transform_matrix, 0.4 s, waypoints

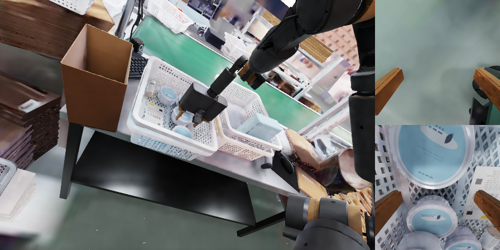R 567 -527 109, 7 3 -100, 59 80 7, 72. L 269 410 -401, 21 -1 -98, 0 -100 1, 72. Base. Head -49 54. Camera 330 -29 509, 33 -73 -60, -58 -66 48
right matrix: -0.801 0.593 0.074 0.567 0.597 0.802 0.029 -0.527 -0.042 0.067 -0.997 0.109; gripper: 0.072
left matrix: 0.978 0.000 0.211 0.269 0.001 -1.000 -0.007 0.410 0.211 0.007 -0.977 -0.401; gripper: 0.072
base: 0.000 0.000 0.000
head: -0.850 0.950

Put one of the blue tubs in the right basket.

right matrix: -0.766 0.638 0.075 0.569 0.641 0.767 0.022 -0.530 -0.043 0.065 -0.997 0.066
left matrix: 0.977 0.001 0.211 0.268 0.003 -1.000 -0.006 0.411 0.211 0.006 -0.977 -0.401
head: -0.845 0.949
